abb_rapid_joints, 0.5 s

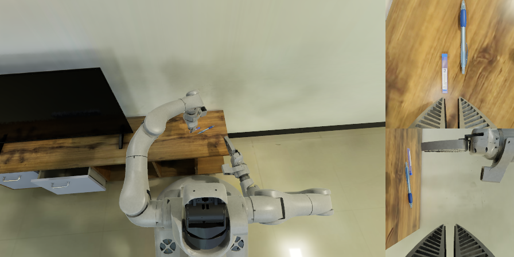R joints -35 -76 -87 -134 -26 -50 -51, 468 -170 120, 96 27 1, -1 0 100, 13. L joints -49 3 118 -60 -76 68 -29, 577 38 62, 9 4 -100, -90 -43 -10, 18. Camera -138 27 1264, 52 0 -86, -4 -100 -2
T_ROB_R: MoveAbsJ [-34.5,-75.6,-87.1,-133.7,-25.7,-50.2,-51.3], vmax, fine, tool0;
T_ROB_R: g_MoveTo 12.6;
T_ROB_L: MoveAbsJ [-49.1,3.0,117.8,-59.6,-75.9,67.5,-29.2], vmax, fine, tool0;
T_ROB_L: g_MoveTo 17.8;

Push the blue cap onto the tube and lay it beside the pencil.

T_ROB_R: g_MoveTo 13.7;
T_ROB_L: MoveAbsJ [-53.3,6.7,120.2,-67.1,-84.3,66.9,-22.7], vmax, fine, tool0;
T_ROB_L: g_MoveTo 18.4;
